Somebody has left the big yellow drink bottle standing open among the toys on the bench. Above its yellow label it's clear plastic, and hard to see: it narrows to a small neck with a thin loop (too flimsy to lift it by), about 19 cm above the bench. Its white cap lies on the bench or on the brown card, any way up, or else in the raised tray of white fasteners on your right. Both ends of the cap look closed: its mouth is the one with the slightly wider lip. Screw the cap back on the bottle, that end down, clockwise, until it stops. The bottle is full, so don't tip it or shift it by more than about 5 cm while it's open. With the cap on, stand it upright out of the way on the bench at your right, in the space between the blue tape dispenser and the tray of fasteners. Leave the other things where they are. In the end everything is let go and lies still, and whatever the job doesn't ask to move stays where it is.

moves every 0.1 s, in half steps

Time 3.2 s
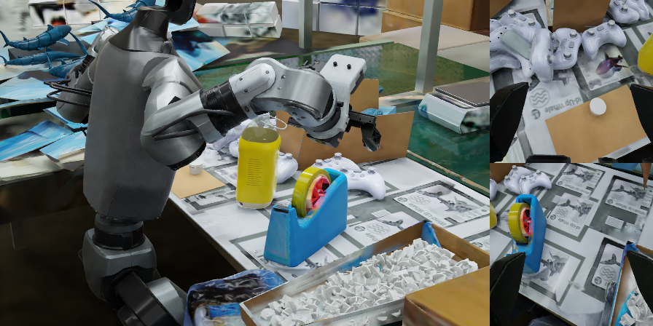C523 R539589484542558570583506445082e478577460 L468611621581558508512498401081e414610591

L503510506500502502480
L506520511499504506480
L509526515499506508488
L509528519502506510500
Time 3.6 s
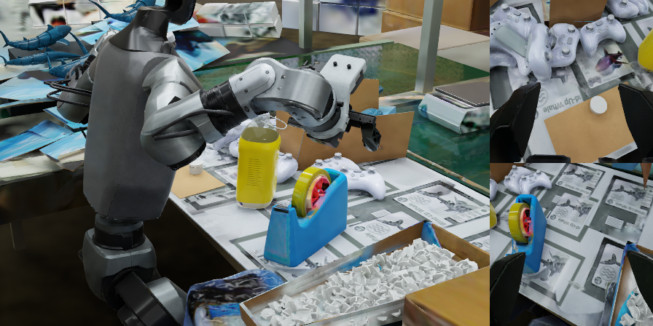C523 R539589484542558570583506445082e478577460 L469614622579561505509496400062e414610592

L510528521501506508500e491484506
L510528521501506508500e489482506
L512526512499508506500
L512520510501506504500
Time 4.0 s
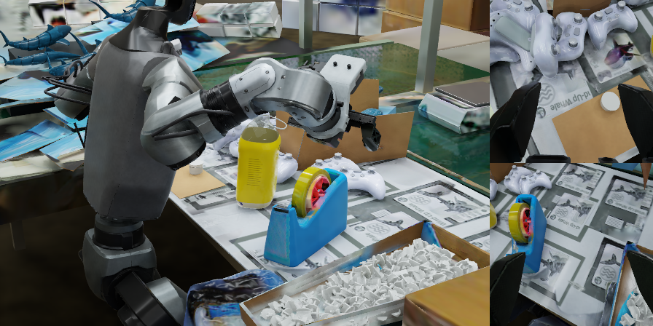C523 R539589484542558570583506445082e478577460 L470619625576565503507497400061e413608593

L509522505501508508500
L509526503502510510500
L510530500502514512500
L508532501504514513500
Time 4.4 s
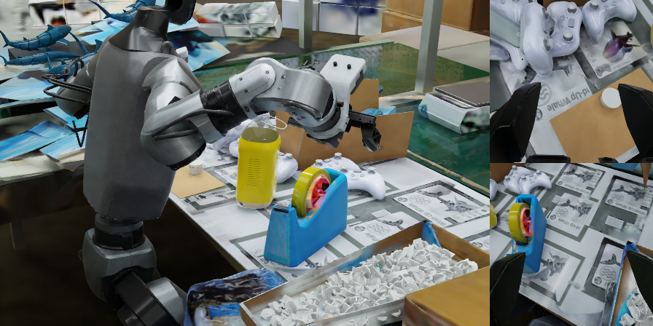C523 R539589484542558570583506445082e478577460 L472624625573568498501495400061e414607594

L508530501504514513500
L505530495504514513500
L503530491504516513500
L502528487505518515500
